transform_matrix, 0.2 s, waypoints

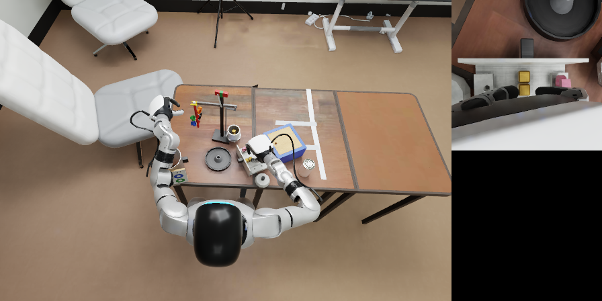R 370 -122 46, 2 32 -95, 90 40 15, 21, tips -19 118 168, -20 150 172, -20 111 95, -39 113 88, -57 125 83. L 495 195 228, 47 -61 -64, 81 58 5, 21, tips 5 118 168, 5 151 171, 13 112 98, 34 115 95, 53 125 92. Camera -173 -20 1067, 49 1 -87, 4 -100 0
right matrix: -0.432 0.902 0.015 0.370 0.855 0.404 0.325 -0.122 0.287 0.153 -0.946 0.046; gripper: 0.021; thumb: -0.019 0.118 0.168; index: -0.020 0.150 0.172; middle: -0.020 0.111 0.095; ring: -0.039 0.113 0.088; little: -0.057 0.125 0.083
left matrix: -0.336 0.815 0.472 0.495 0.544 0.577 -0.608 0.195 -0.769 0.053 -0.638 0.228; gripper: 0.021; thumb: 0.005 0.118 0.168; index: 0.005 0.151 0.171; middle: 0.013 0.112 0.098; ring: 0.034 0.115 0.095; little: 0.053 0.125 0.092

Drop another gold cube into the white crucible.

right matrix: -0.427 0.904 0.016 0.370 0.856 0.399 0.330 -0.122 0.292 0.155 -0.944 0.043; gripper: 0.029; thumb: -0.019 0.119 0.167; index: -0.020 0.149 0.172
left matrix: -0.335 0.816 0.472 0.495 0.546 0.576 -0.608 0.195 -0.768 0.054 -0.638 0.227; gripper: 0.026; thumb: 0.005 0.119 0.168
